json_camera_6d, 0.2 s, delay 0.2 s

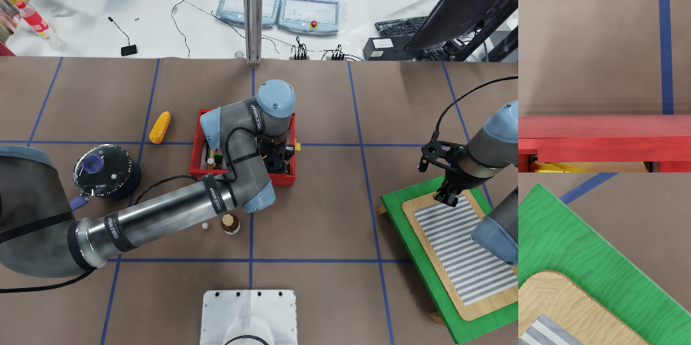R 495 60 662, 21 47 86, 51 -80 32, 20. L 30 -36 768, -1 36 93, -100 -5 1, 52. Camera 788, 1 -36 -93
{"right": {"position": [0.495, 0.060, 0.662], "rotation": [-0.836, -0.372, 0.403, 0.509, -0.801, 0.315], "gripper": 0.020}, "left": {"position": [0.030, -0.036, 0.768], "rotation": [-0.050, 0.931, -0.361, -0.999, -0.051, 0.006], "gripper": 0.052}}

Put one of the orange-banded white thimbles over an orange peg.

{"right": {"position": [0.495, 0.060, 0.662], "rotation": [-0.836, -0.372, 0.403, 0.508, -0.802, 0.314], "gripper": 0.000}, "left": {"position": [0.030, -0.053, 0.744], "rotation": [-0.050, 0.931, -0.363, -0.999, -0.052, 0.003], "gripper": 0.053}}
